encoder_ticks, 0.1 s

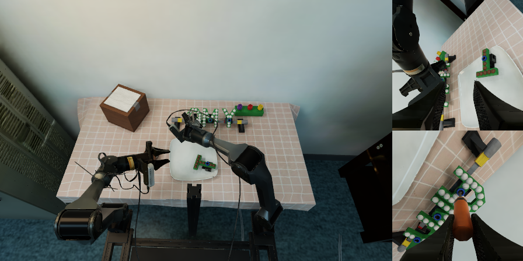R joints 50 117 -90 -51 48 -52, 418 0 144, 71 -4 -70, 55 67 51, 20. L joints 3 63 -22 92 -64 -4, 205 109 208, 38 -87 -32, -64 0 -77, 34. Camera -190 -1 1019, 54 -1 -84, 1 -100 2
2613,3380,1027,1472,2594,1453,20,2078,2761,1797,3096,1324,1998,34

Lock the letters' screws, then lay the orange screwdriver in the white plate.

2612,3381,1028,1469,2586,1454,0,2078,2761,1797,3096,1324,1998,35
